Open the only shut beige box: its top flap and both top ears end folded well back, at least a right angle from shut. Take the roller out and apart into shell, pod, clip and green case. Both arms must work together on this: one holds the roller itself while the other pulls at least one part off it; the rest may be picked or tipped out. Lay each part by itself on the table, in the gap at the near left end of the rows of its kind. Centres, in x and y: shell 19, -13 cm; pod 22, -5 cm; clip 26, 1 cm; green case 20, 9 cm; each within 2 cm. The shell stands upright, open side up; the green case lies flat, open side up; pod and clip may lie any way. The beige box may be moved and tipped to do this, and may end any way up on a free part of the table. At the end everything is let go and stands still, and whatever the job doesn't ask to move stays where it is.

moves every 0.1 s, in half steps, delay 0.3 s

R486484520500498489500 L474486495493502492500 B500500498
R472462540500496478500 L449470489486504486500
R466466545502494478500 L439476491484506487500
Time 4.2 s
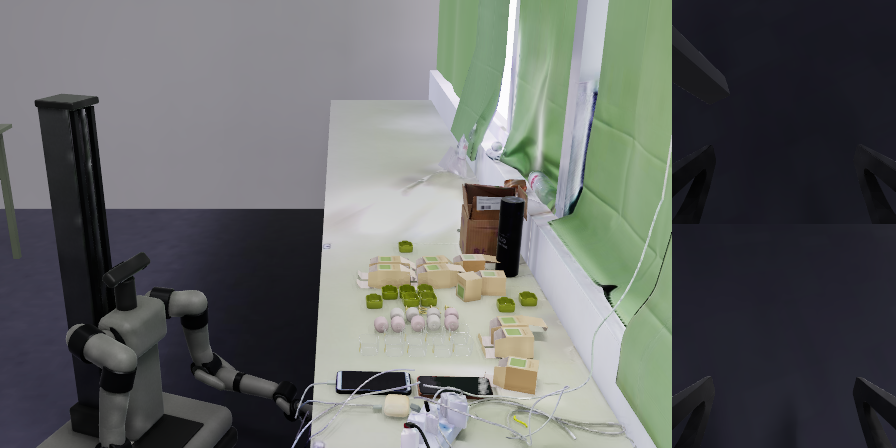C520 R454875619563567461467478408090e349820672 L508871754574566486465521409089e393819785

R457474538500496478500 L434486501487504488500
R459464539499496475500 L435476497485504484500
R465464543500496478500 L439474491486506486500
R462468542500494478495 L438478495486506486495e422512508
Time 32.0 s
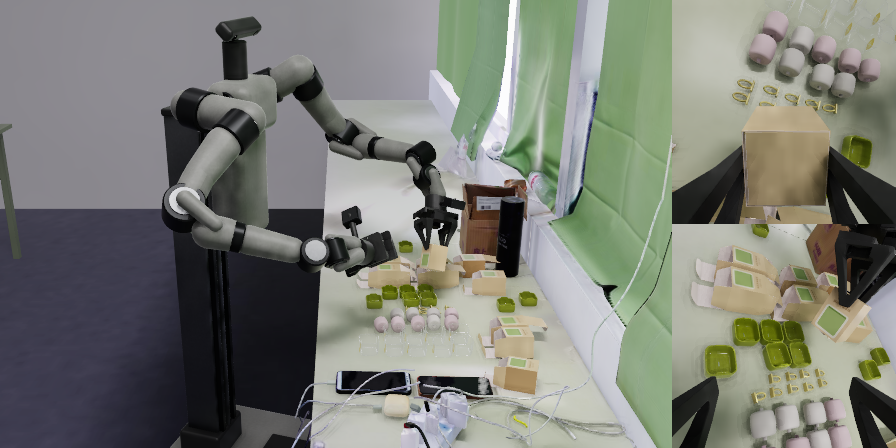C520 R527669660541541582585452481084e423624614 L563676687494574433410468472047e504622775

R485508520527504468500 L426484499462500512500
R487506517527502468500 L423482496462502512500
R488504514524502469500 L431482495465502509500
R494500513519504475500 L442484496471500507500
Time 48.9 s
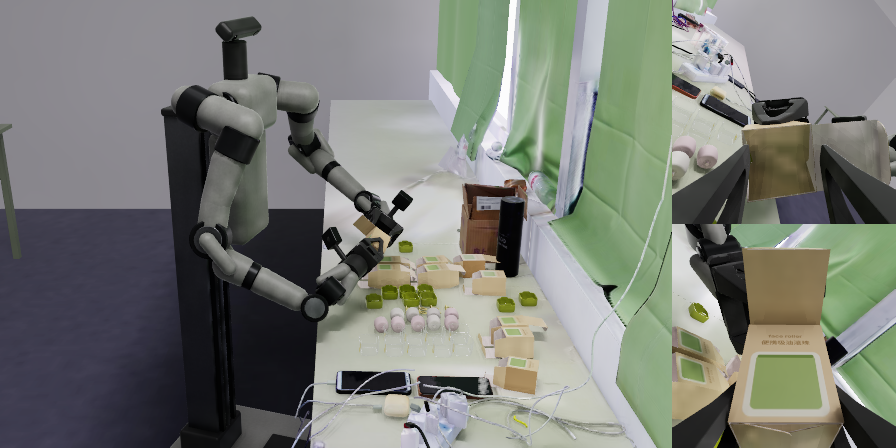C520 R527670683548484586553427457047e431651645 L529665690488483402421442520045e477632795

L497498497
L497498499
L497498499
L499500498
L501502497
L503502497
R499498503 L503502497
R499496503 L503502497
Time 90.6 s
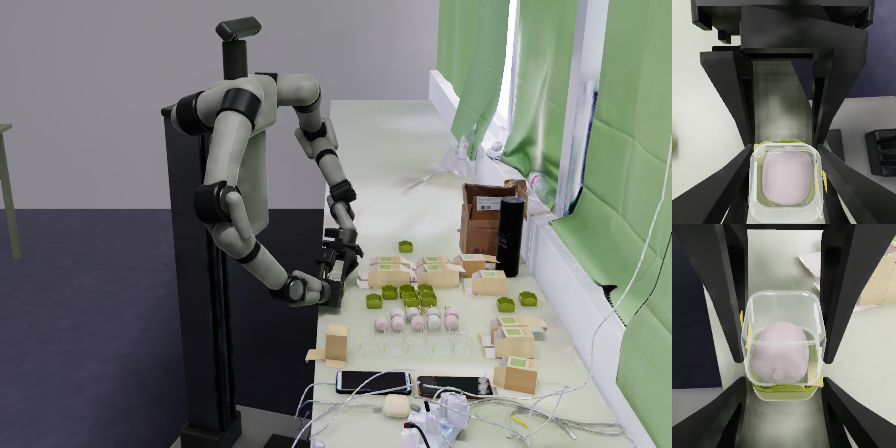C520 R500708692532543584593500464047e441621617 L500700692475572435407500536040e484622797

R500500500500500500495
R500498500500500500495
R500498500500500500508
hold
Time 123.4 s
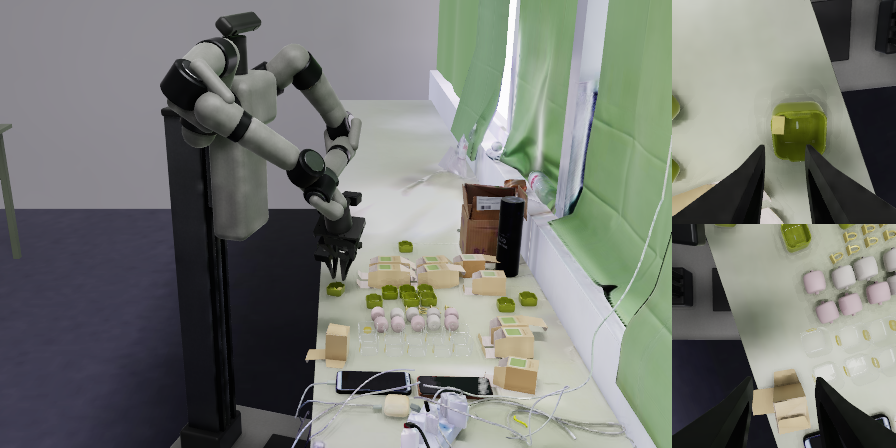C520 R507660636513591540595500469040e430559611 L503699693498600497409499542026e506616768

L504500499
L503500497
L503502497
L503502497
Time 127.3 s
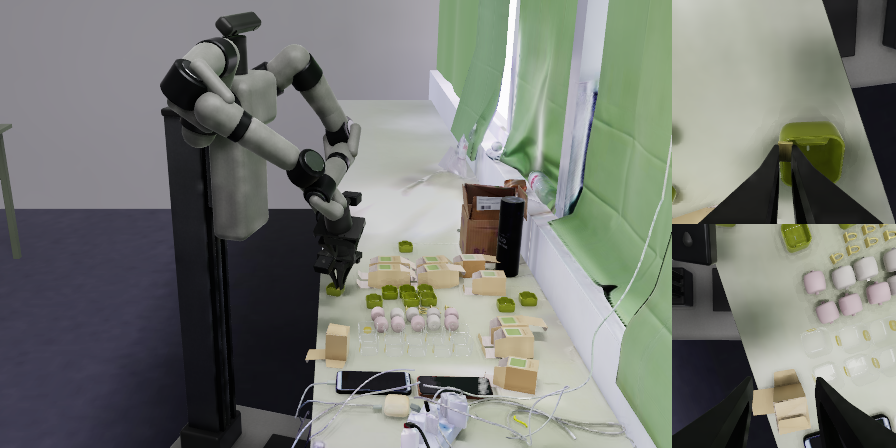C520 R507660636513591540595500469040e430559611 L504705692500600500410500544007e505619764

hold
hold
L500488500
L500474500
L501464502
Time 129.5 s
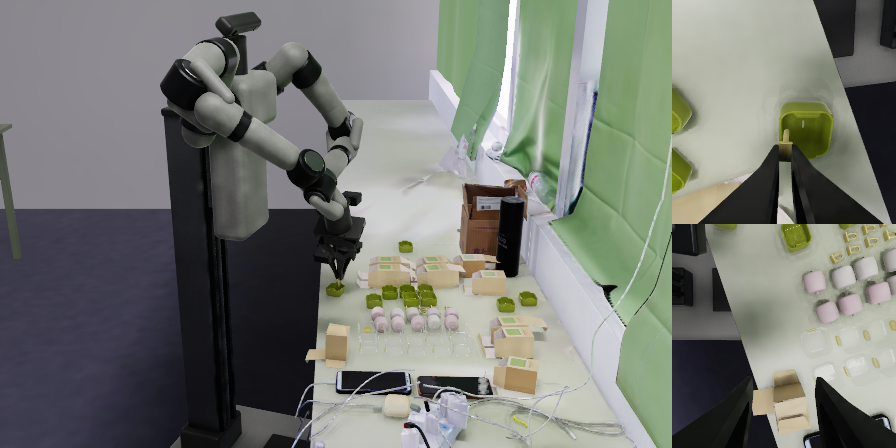C520 R507660636513591540595500469040e430559611 L504698692500600500410500544008e508614765

L548500472486534490500
L551506477487536487500
L554504472485536486500
L554504472485536486500
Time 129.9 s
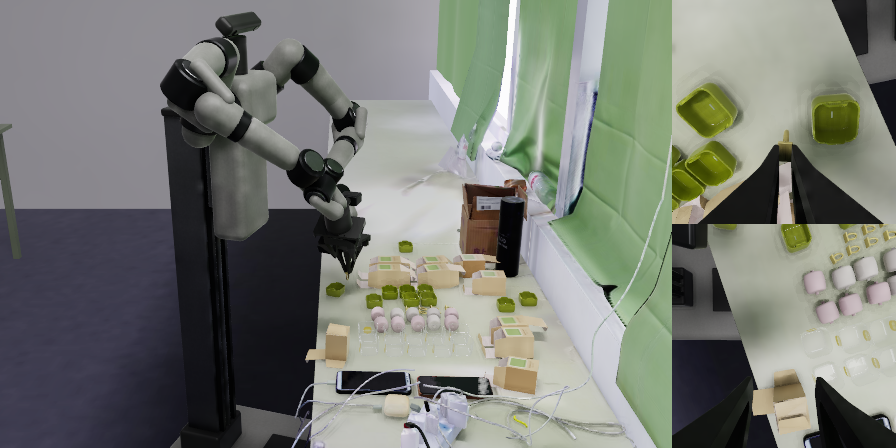C520 R507660636513591540595500469040e430559611 L510692687503600493417506556008e511608765

L554504472485536486500
L555500469485536486500
L556500467483536487500
L555500467483536487500
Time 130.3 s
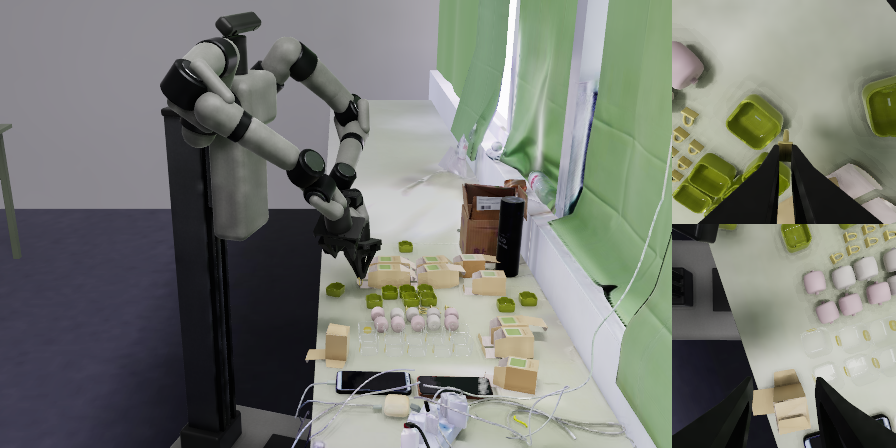C520 R507660636513591540595500469040e430559611 L519693682506598483435517574008e512603767

L553502470485536486500
L551502469483536487500
L546504466483534487500
L537508465486532488500
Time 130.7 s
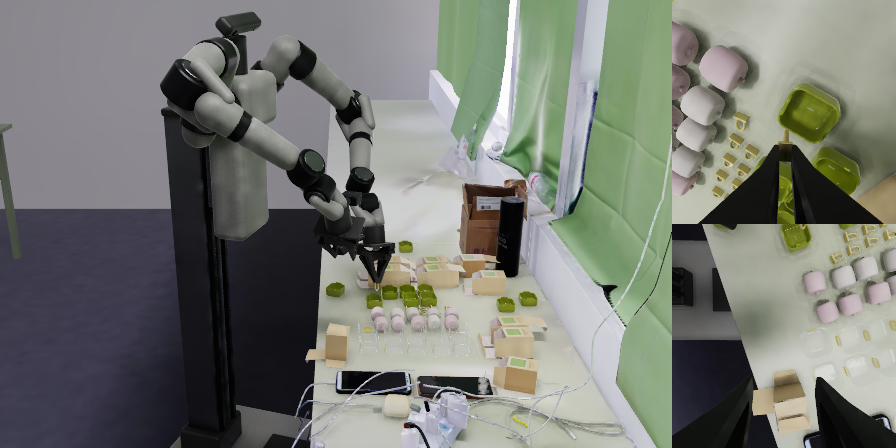C520 R507660636513591540595500469040e430559611 L528694677508596472454529584008e513601767

L520522472489522493500
L508530480493510498500
L495534485496506501500
L491528486
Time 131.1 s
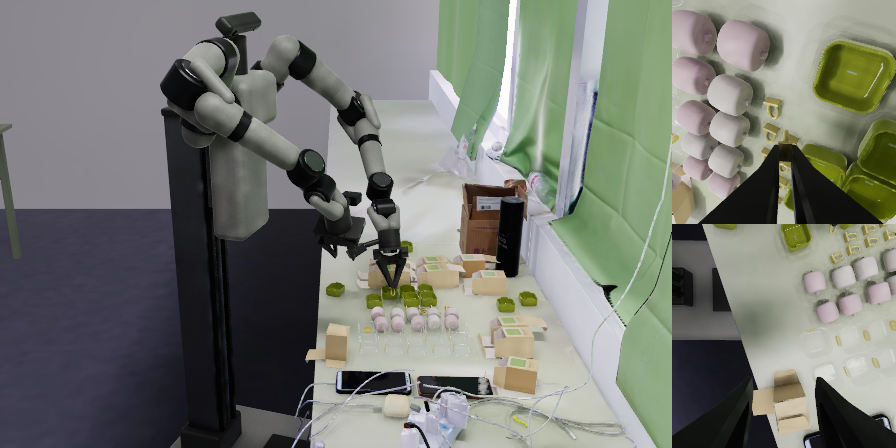C520 R507660636513591540595500469040e430559611 L539696672509592461479540589008e514601764

L494520487
L496516489
L494516489
L492512490
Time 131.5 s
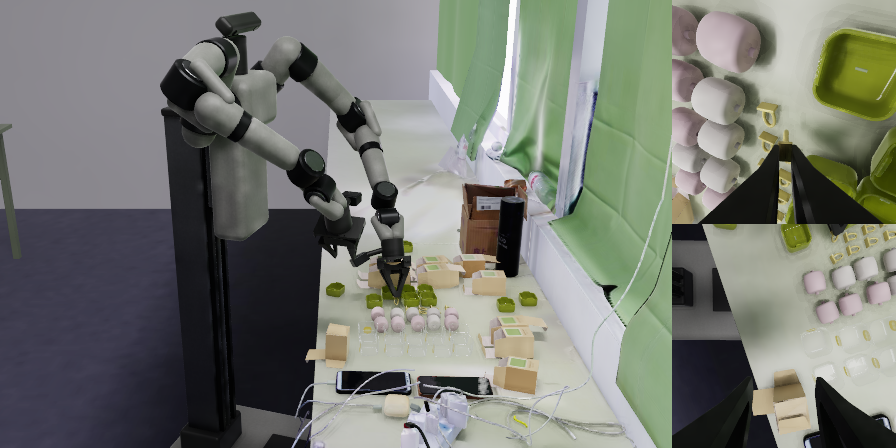C520 R507660636513591540595500469040e430559611 L540702672508591460481541589008e513605761

L494510487
L496512489
L497512490
L492508490
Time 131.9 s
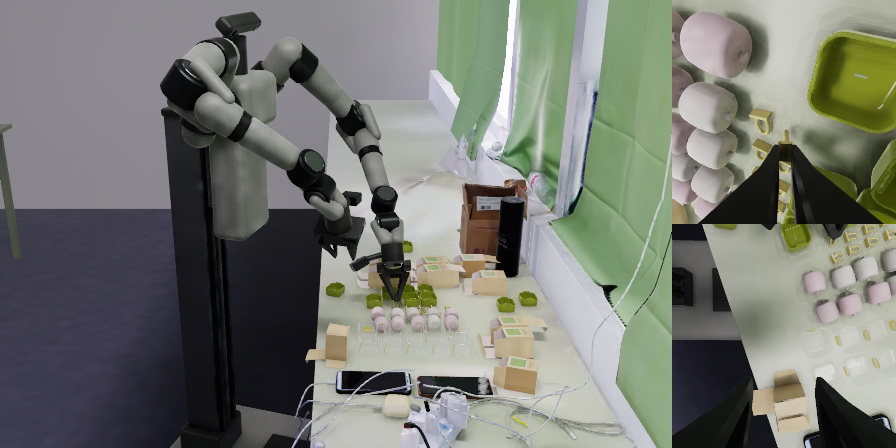C520 R507660636513591540595500469040e430559611 L540704672508591460481541589007e513606760

L494502489
L494500489
L497500490
L497500490
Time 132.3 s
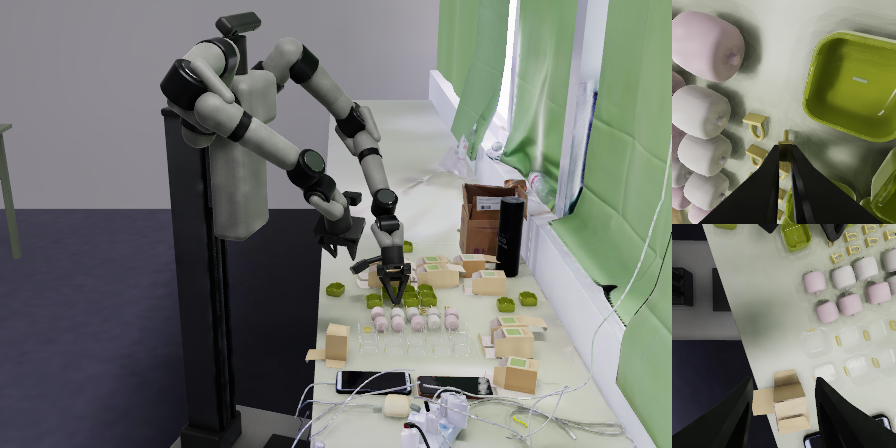C520 R507660636513591540595500469040e430559611 L540706672508591460481541589007e513608759

L496500493
L497502497
hold
hold
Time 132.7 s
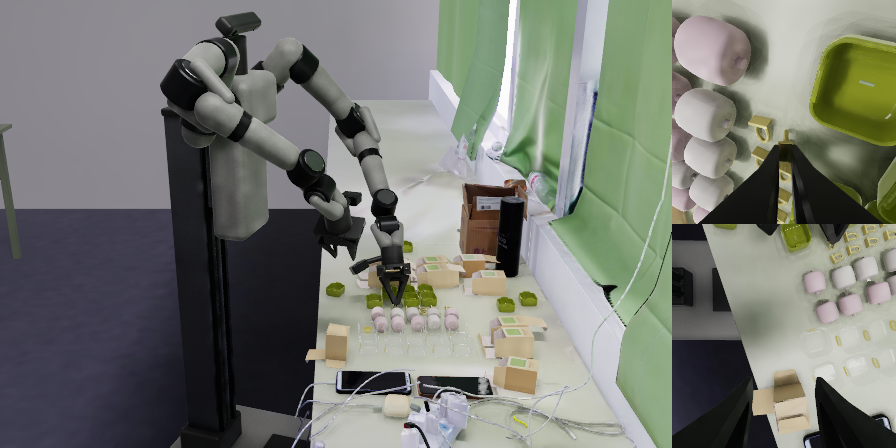C520 R507660636513591540595500469040e430559611 L539706671508591459482542589007e513608759

hold
hold
L502500499500500500514
hold
L500502500500500500496
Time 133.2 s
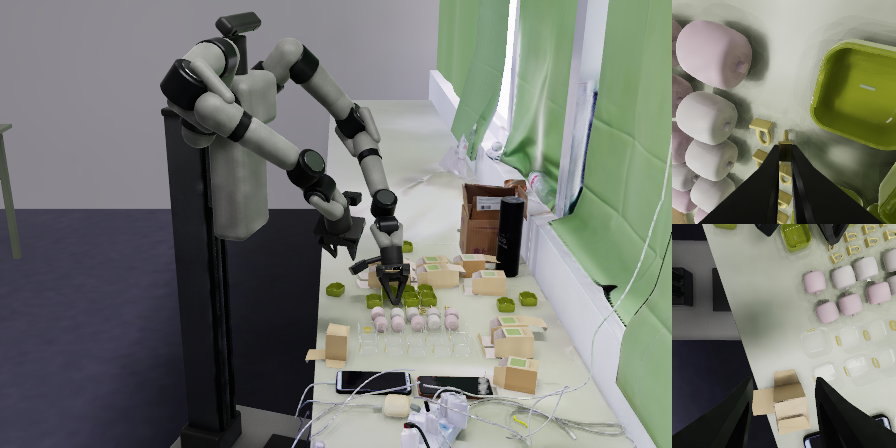C520 R507660636513591540595500469040e430559611 L539706670508591458482542589007e513608759

L500502500500500500492
L500502500500500500495
hold
hold
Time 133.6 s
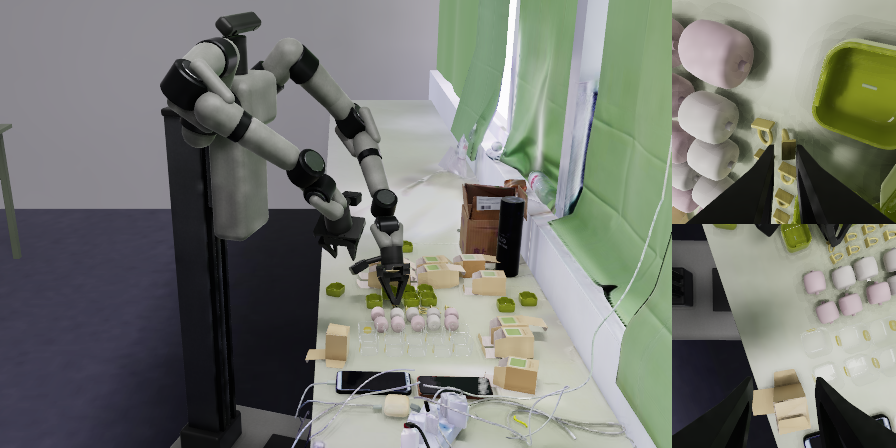C520 R507660636513591540595500469040e430559611 L539706670508591458482542589010e513608759

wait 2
L500502500500500500508
L500502500500500500508
L500502500500500500505
hold
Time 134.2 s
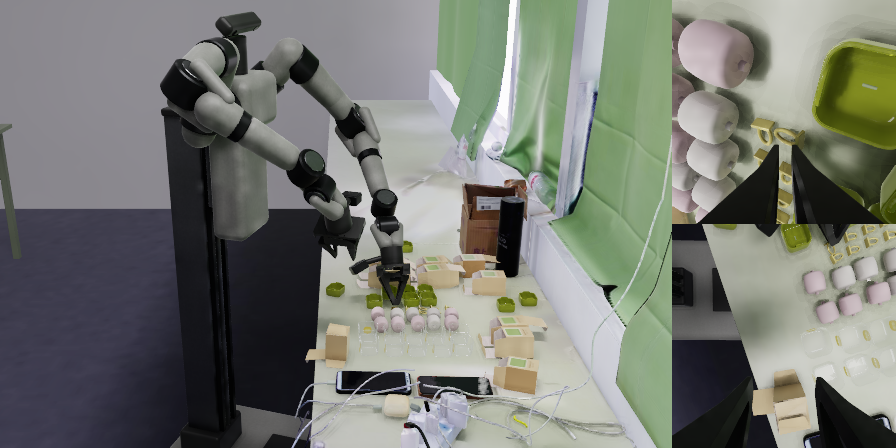C520 R507660636513591540595500469040e430559611 L539706670508591458482542589009e513608759

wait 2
L499488509
L497476516
L498456520
L503446528
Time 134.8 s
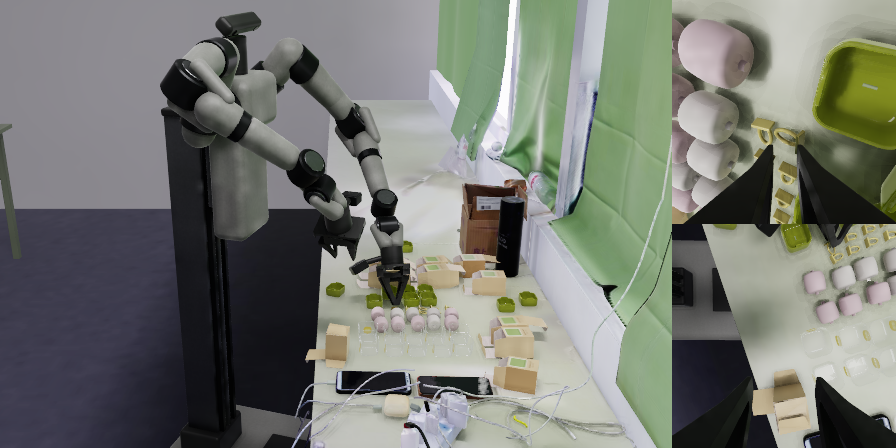C520 R507660636513591540595500469040e430559611 L539706670508590458482543589015e513608759

L494450532506490500500
L483462533509482503500
L468486536511472509509
L459502536514464510509
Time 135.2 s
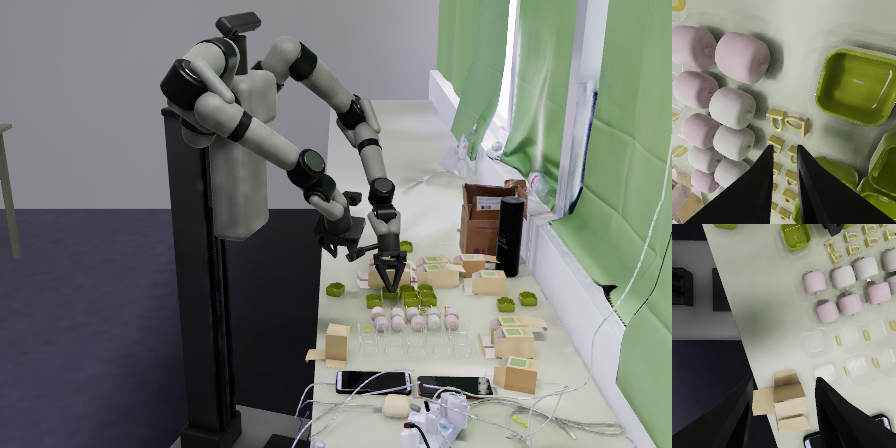C520 R507660636513591540595500469040e430559611 L537698671507590457483544588015e513603763

L454510538516462511511
L446510535515462514507
L448510534515462514510
L449512536515462514507
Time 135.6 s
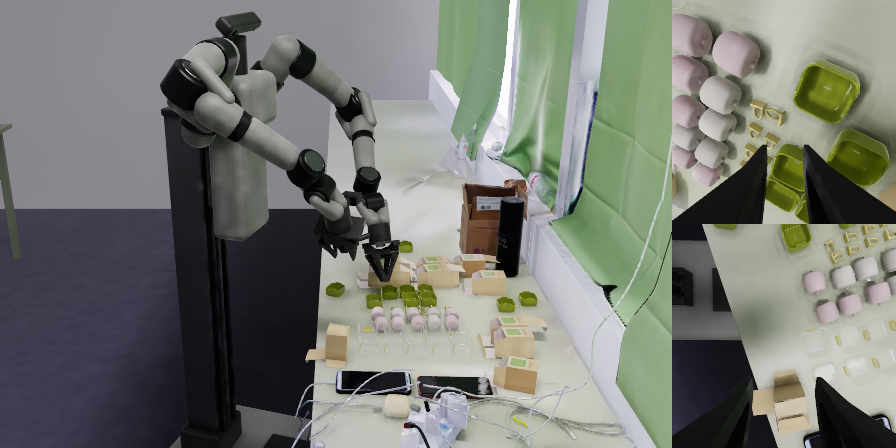C520 R507660636513591540595500469040e430559611 L531693677512593466463536586024e512600769

L446512535515462514509
L443510531513462515506
L442510529513464515510
L439508526513464515507
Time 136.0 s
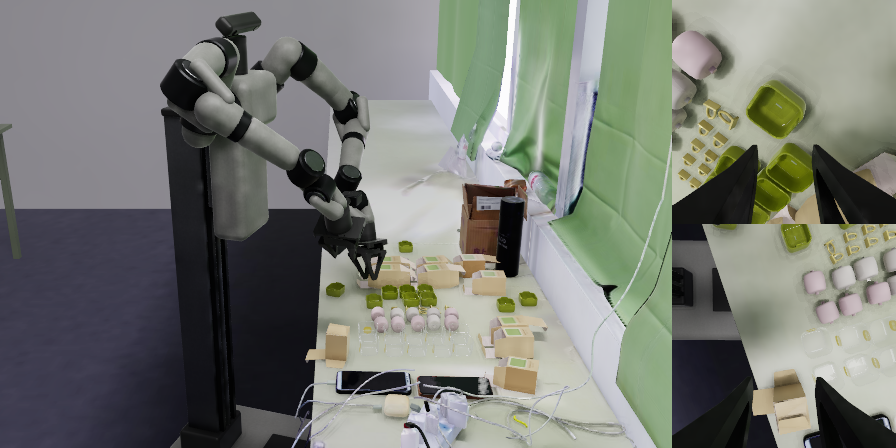C520 R507660636513591540595500469040e430559611 L522694684512597478439525575036e511603770

L443508525513466515510
L448508521511472513506
L459506517510478511500
L476504510504486507500
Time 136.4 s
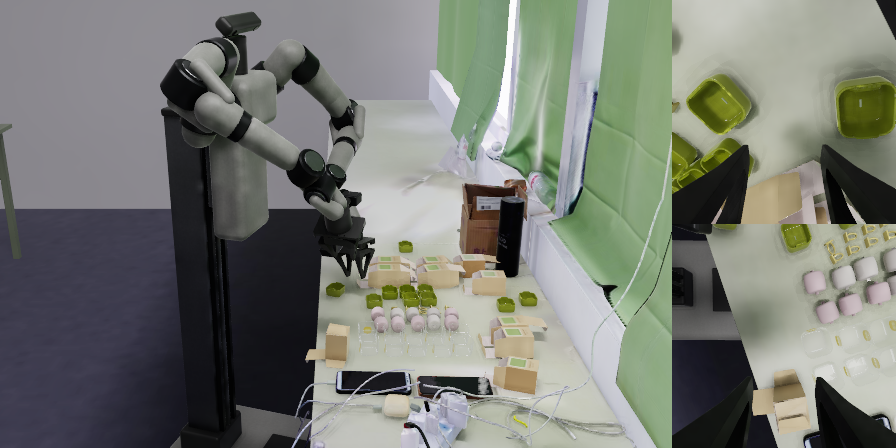C520 R507660636513591540595500469040e430559611 L513696690509599489420514558047e509608769

L481502506504488505507
L478502511506486506507
L478502509504488507500
L481500506502490506500
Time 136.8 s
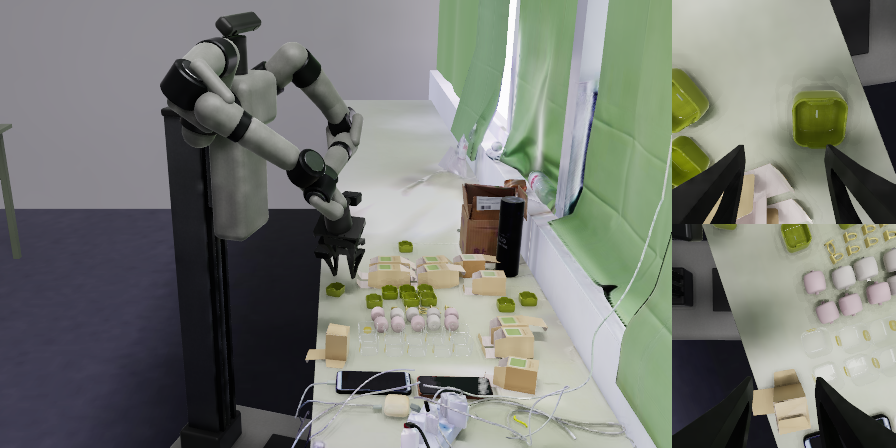C520 R507660636513591540595500469040e430559611 L507697693505600495412507547052e507613768

L482502508504488505500
L482502510506488504500
L481502506504490505500
L488500502501494504500
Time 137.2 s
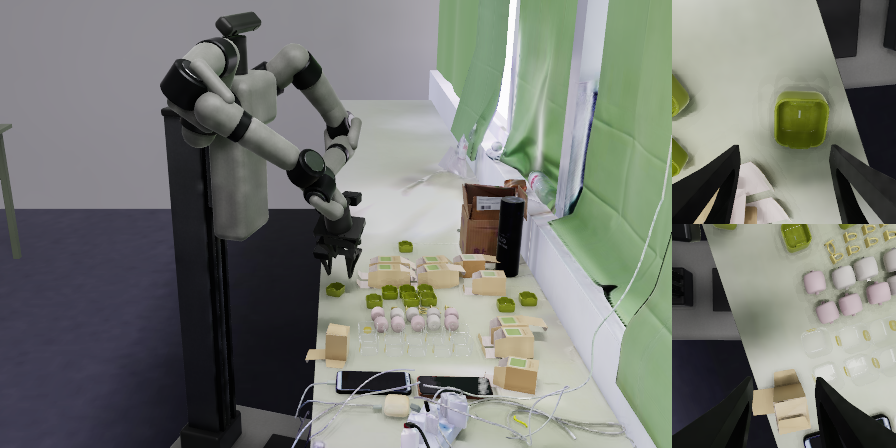C520 R507660636513591540595500469040e430559611 L504697694502600498409503541057e506616768

L492500502
L496500501
L497500503
L497500503
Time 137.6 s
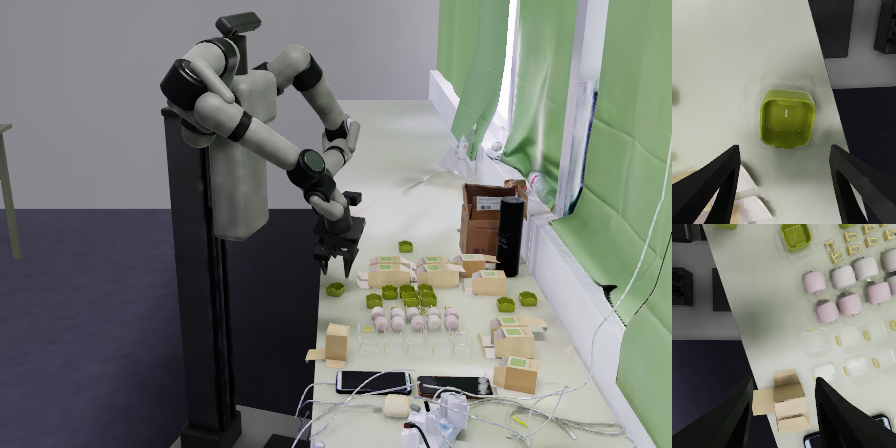C520 R507660636513591540595500469040e430559611 L502697695501600500407501536057e505618768

L497500503
hold
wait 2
L499518496500510500500
L498532492500518500500
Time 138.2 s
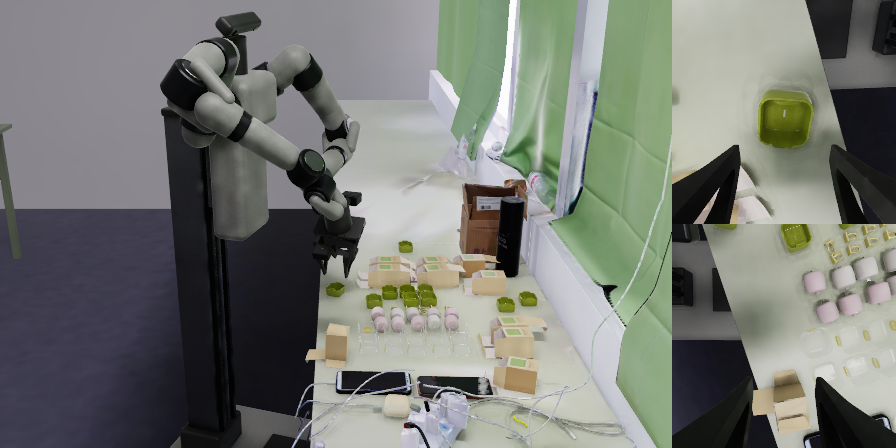C520 R507660636513591540595500469040e430559611 L501697695500600500407500536057e505618768

L498534494500520500500
L502524493499512498500
L504518494499506498500
L501518497
L499516496
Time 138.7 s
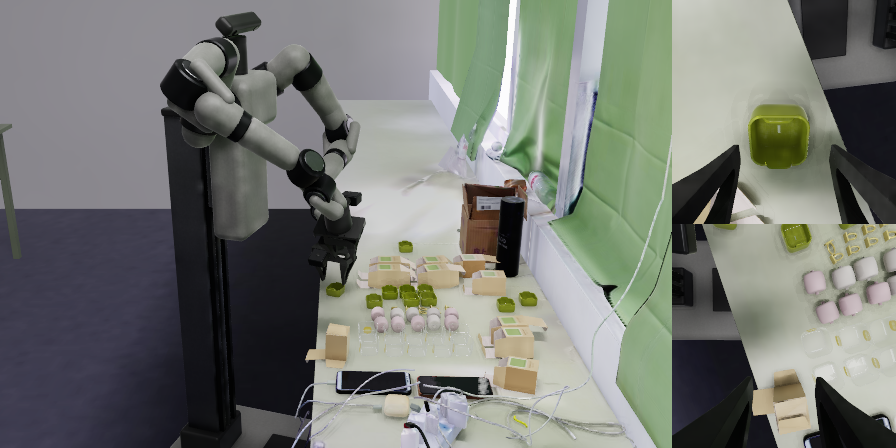C520 R507660636513591540595500469040e430559611 L500702695499600500410499543057e505618767

L501516496500504500495
L501518496499504498495
L503518497499502498494
L499514496
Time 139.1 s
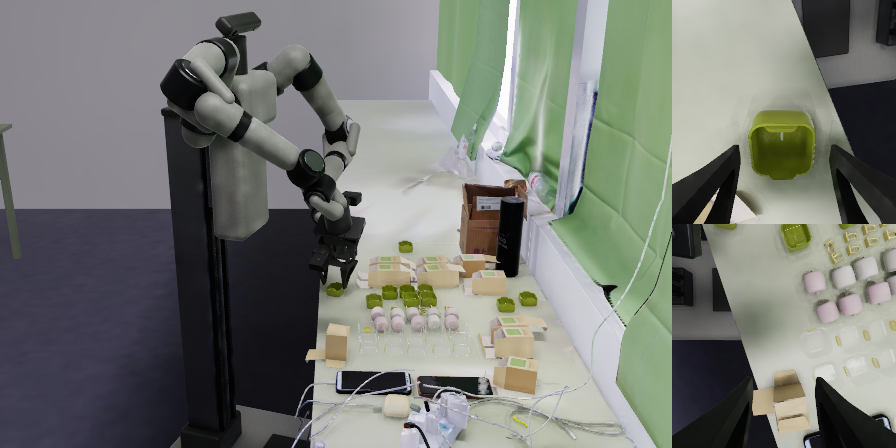C520 R507660636513591540595500469040e430559611 L501705695499600500410499544057e505618766

L499508496497502499492
L503504495497502499492
L501502497499502498492
L503502497499502498492
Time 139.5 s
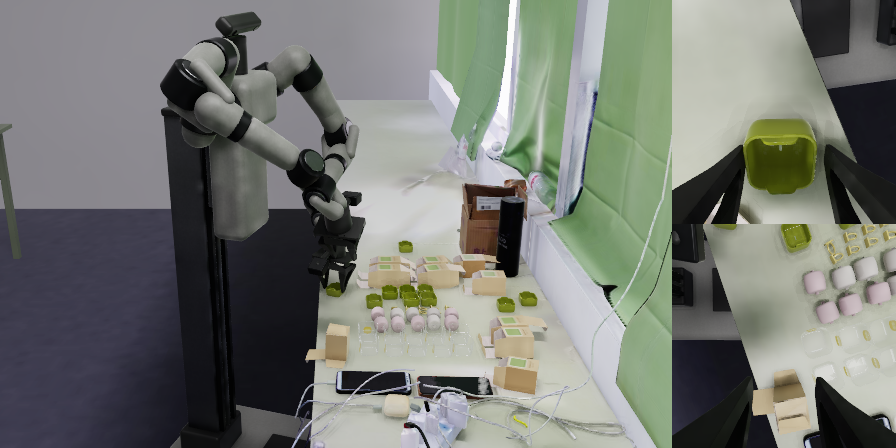C520 R507660636513591540595500469040e430559611 L500707695499600501411499545049e504619765

L504502499500502500495
L502502499500502500495
L500502500500502500506
hold
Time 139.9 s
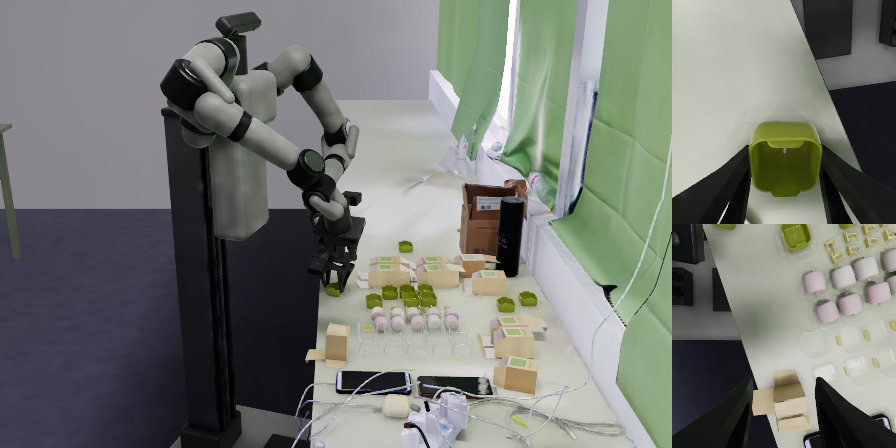C520 R507660636513591540595500469040e430559611 L501707694500600500411500545042e504620765

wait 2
L500474500
L500444500
L511434496500492500500
L524448503502484499500
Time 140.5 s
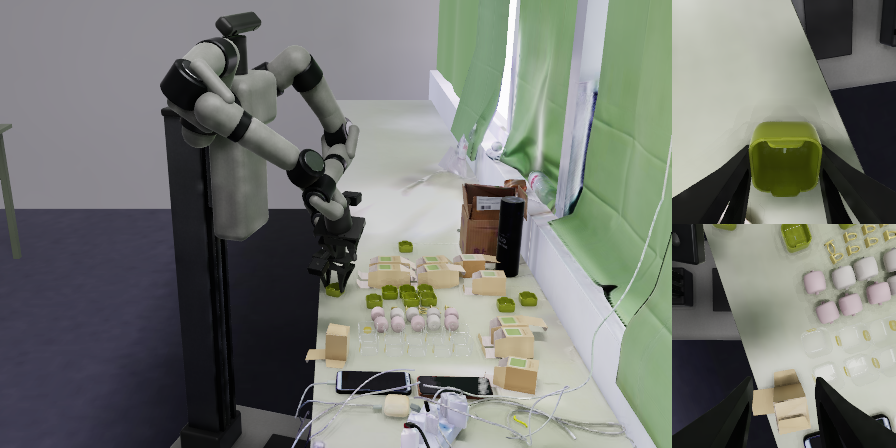C520 R507660636513591540595500469040e430559611 L501707694500600500411500546042e504619765

L539474502503474501500
L546486498501466502500
L555498495501460502500
L545506496501460504500
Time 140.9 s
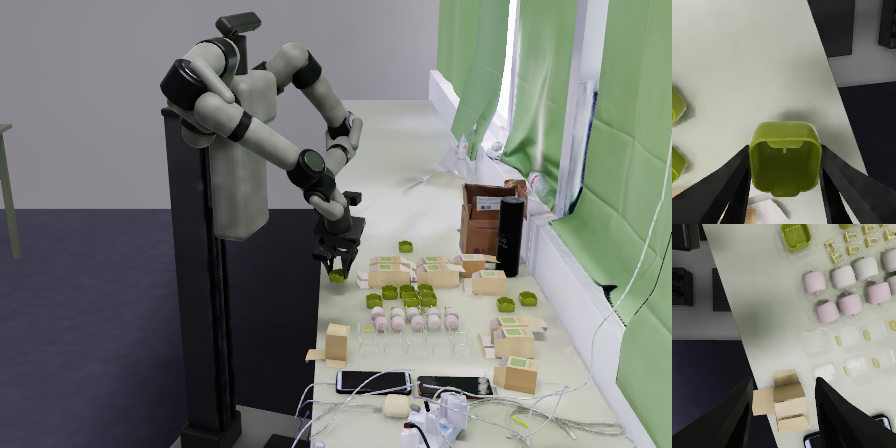C520 R507660636513591540595500469040e430559611 L504696693501600499409501541042e507616765

L541510491499464504500
L539512489499466503500
L522530495499476504500
L505540496499488504500
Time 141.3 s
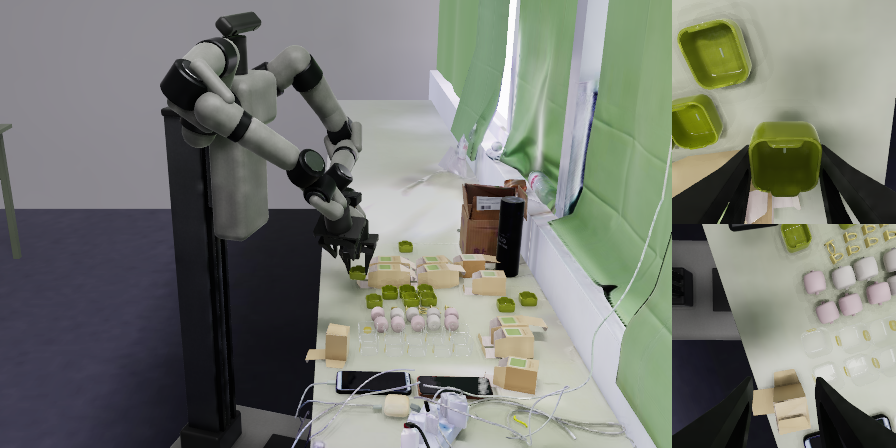C520 R507660636513591540595500469040e430559611 L517695692502600500401502515042e506619764

L495534497
L494526496
L500520494
L501520497
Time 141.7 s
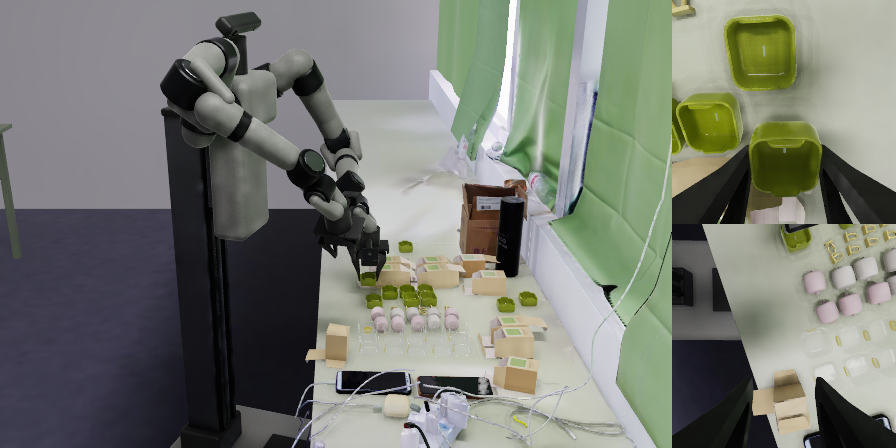C520 R507660636513591540595500469040e430559611 L522700691499600500400499501042e503624762

L497520497e500502494
L499518496e502500493
L501508496
L501506496
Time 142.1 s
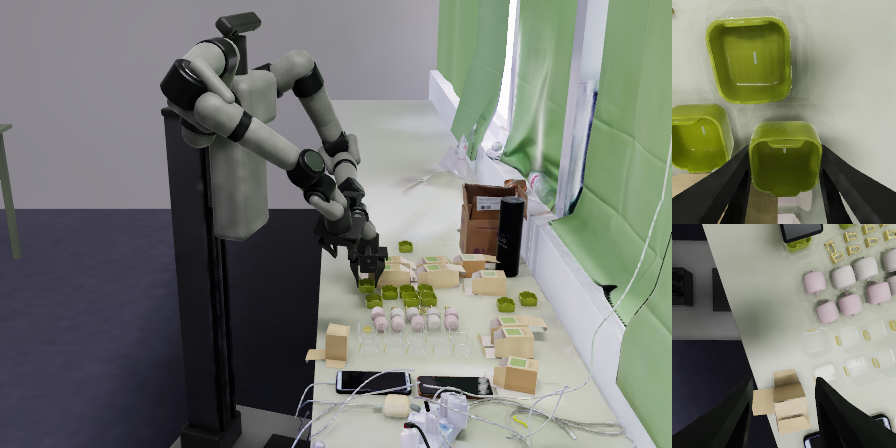C520 R507660636513591540595500469040e430559611 L522704691499600500400499501042e502626761

L501510496
L499512496
L499508496
L497504497
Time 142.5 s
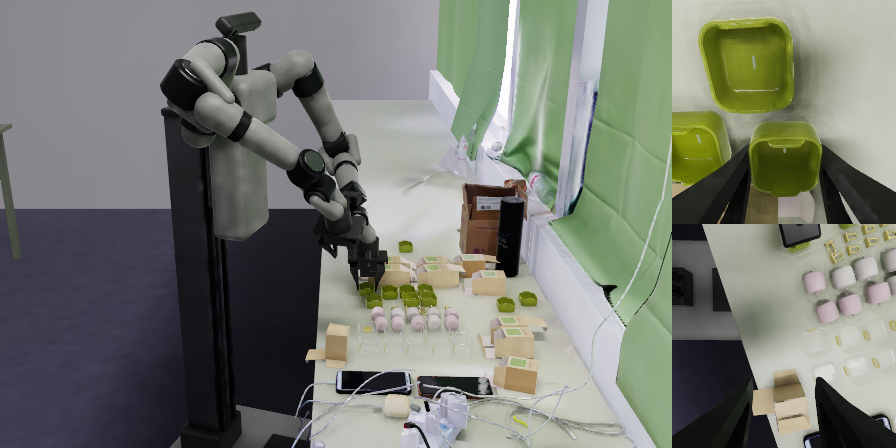C520 R507660636513591540595500469040e430559611 L522706691499600500400499501042e502626760

L499502496
hold
hold
hold
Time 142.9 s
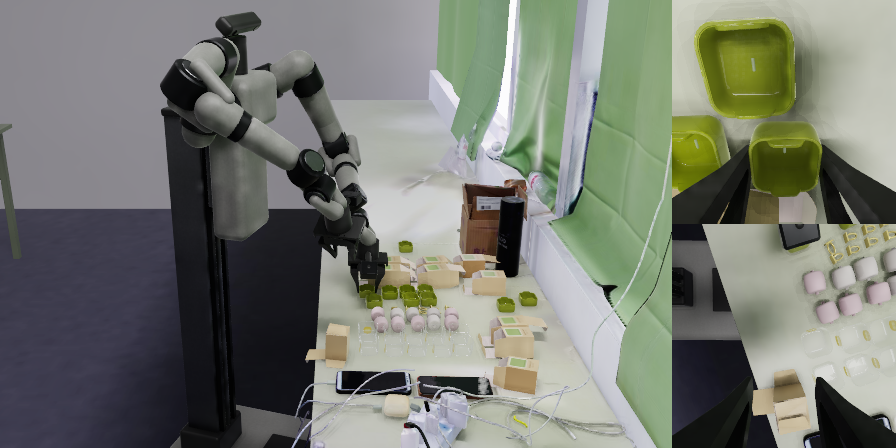C520 R507660636513591540595500469040e430559611 L522707691499600500400499501042e502627760

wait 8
L498502501500498500514
L500502500500498500507
hold
hold
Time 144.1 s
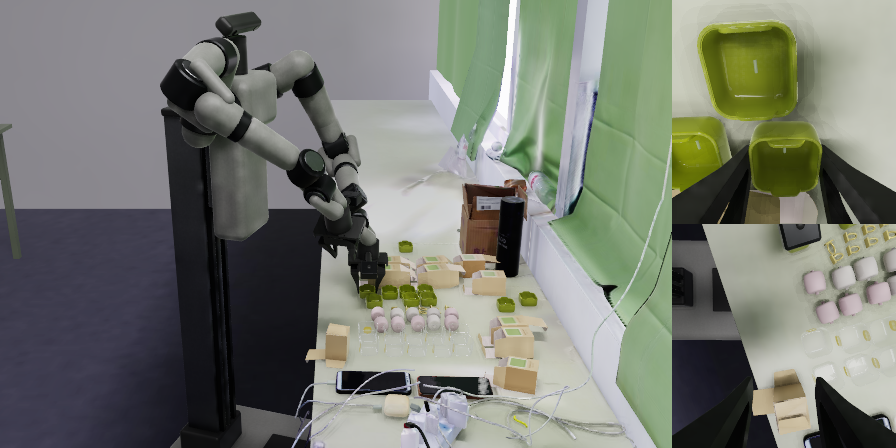C520 R507660636513591540595500469040e430559611 L522707691500600499400500500044e502627760

hold
hold
hold
L499476503
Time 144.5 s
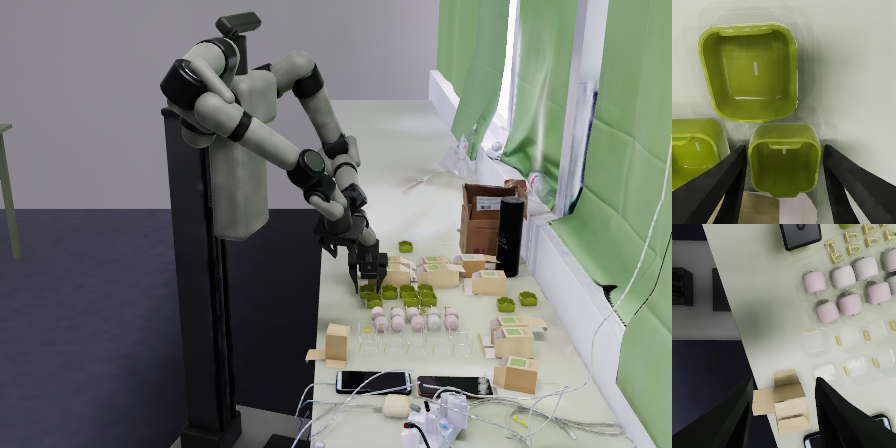C520 R507660636513591540595500469040e430559611 L522708691500600499400500500049e502627760

L501452502
L501434502496502499500
L500434513493500498500
L490436527481500500500
L485436532469498502500
L490472533482498502500
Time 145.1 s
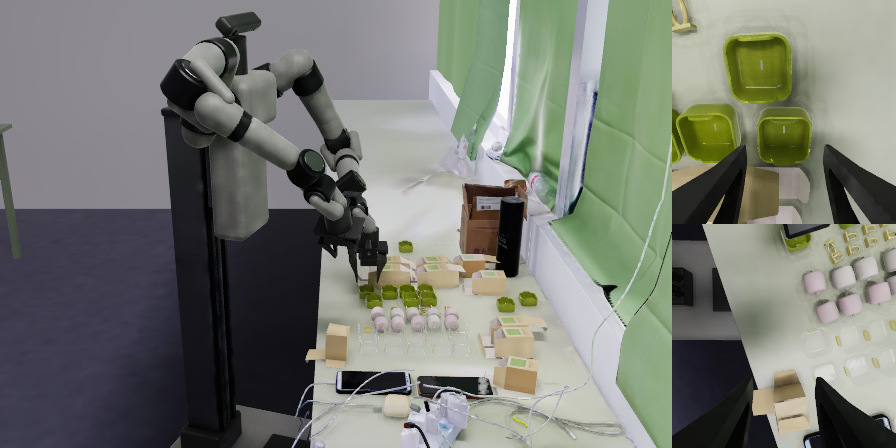C520 R507660636513591540595500469040e430559611 L521697689500600496400500500049e503624763

L487506523
L494512506
L498504501
L498504501
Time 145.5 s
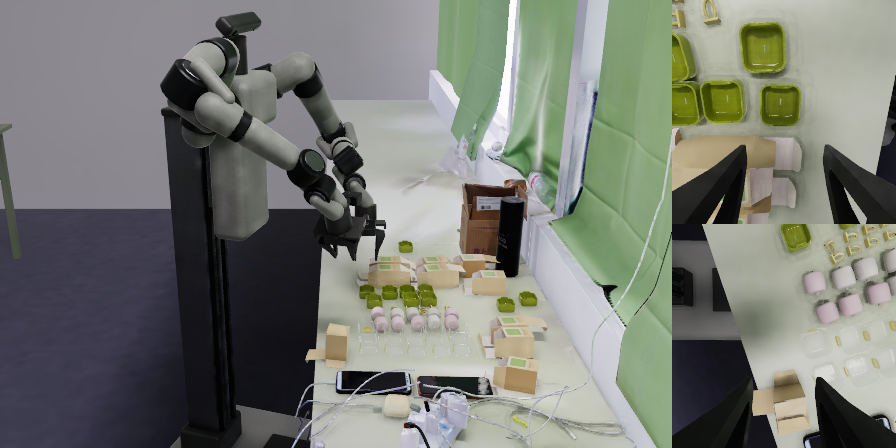C520 R507660636513591540595500469040e430559611 L520686694500598482400500499049e500622776

hold
hold
hold
hold
L518512477497496499495
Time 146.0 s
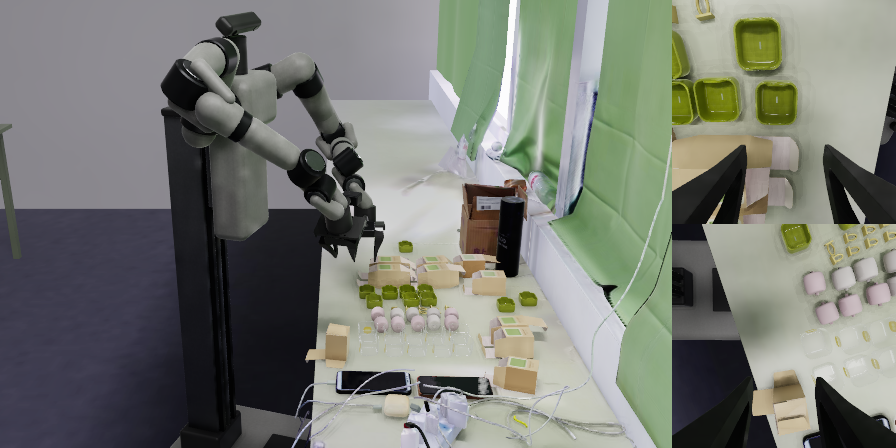C520 R507660636513591540595500469040e430559611 L520687694500598482400500499049e500622775

L536522457497490499495
L538520450496490499495
L539514445493492498492
L545518443493490498495
L541518451496490499492
L532516456496492499492
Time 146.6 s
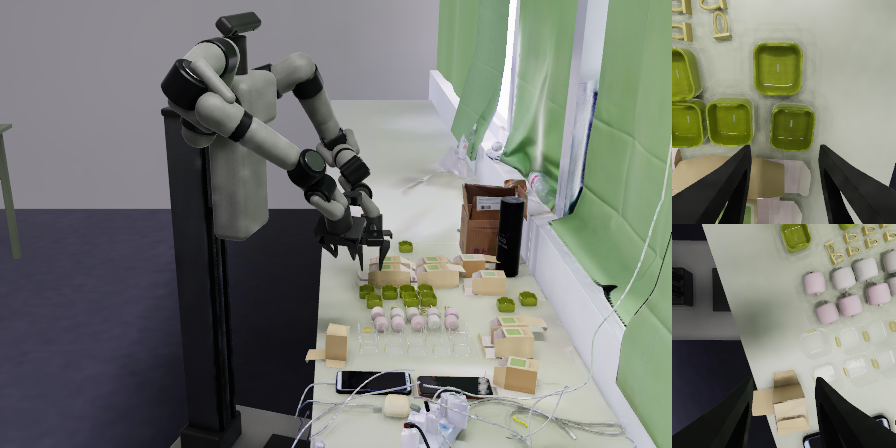C520 R507660636513591540595500469040e430559611 L525691688500598481400499494041e500626769

L528516462497494497492
L527516468497496497494e508502466
L521512474497496499500e508498474
L517504486
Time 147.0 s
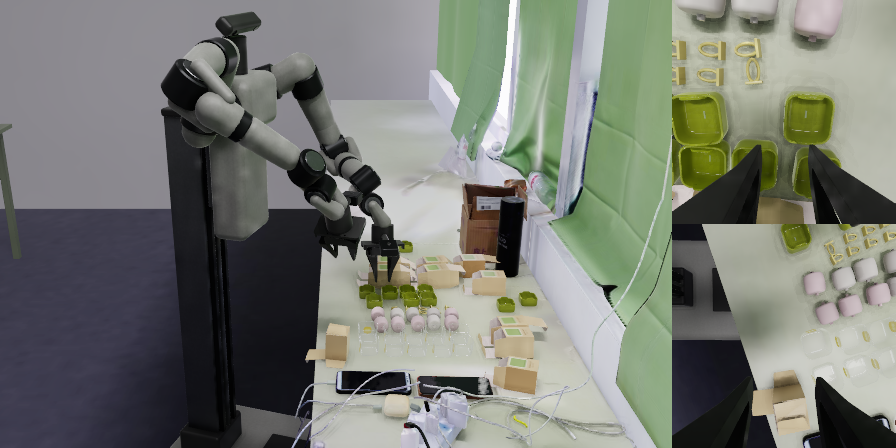C520 R507660636513591540595500469040e430559611 L532695679501598479401499488029e501629760

L517502486
L513508487
L514510491
L511506490
